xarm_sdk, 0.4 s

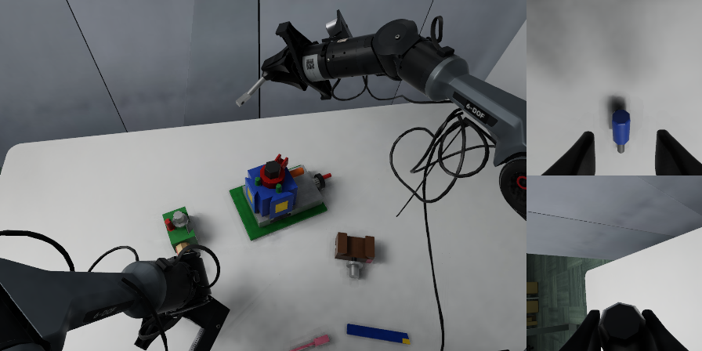R 520 -41 272, 50 71 -50, -9 -53 -84, 22. L 205 198 45, 18 33 -93, -85 53 2, 35. Camera 10 48 710, 55 -8 -83, -14 -99 0
right.set_servo_cartesian([520.1, -41.2, 272.2, -120.5, -11.8, -28.4])
right.set_gripper_position(186)
left.set_servo_cartesian([204.7, 198.0, 45.3, 178.9, 22.0, -122.5])
left.set_gripper_position(301)

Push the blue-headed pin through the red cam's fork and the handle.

right.set_servo_cartesian([520.1, -41.3, 272.1, -120.5, -11.8, -28.4])
right.set_gripper_position(0)
left.set_servo_cartesian([211.3, 206.3, 25.8, 178.8, 22.0, -121.7])
left.set_gripper_position(210)
